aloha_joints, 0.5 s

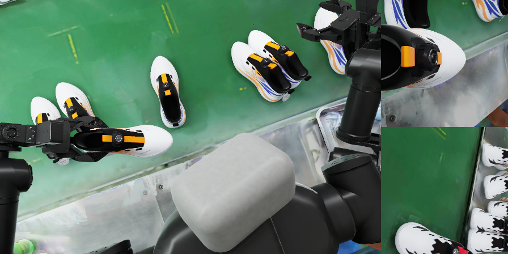R joints -5 -21 -33 -115 19 55 76, 481 -447 221, 75 32 -58, 37 -93 -3, 92. L joints -1 65 0 -116 20 9 -90, 313 229 244, -22 -68 -70, -95 33 -3, 61. Camera 143 44 1113, 14 -5 -99, -34 -94 0
[-0.016, 1.143, -0.001, -2.029, 0.351, 0.152, -1.573, 0.67, -0.092, -0.371, -0.574, -2.010, 0.335, 0.966, 1.319, 1.00]

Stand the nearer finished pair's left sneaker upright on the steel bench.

[-0.093, 1.216, -0.138, -1.960, 0.401, -0.050, -1.646, 0.23, -0.084, -0.382, -0.571, -2.012, 0.309, 0.972, 1.301, 1.00]
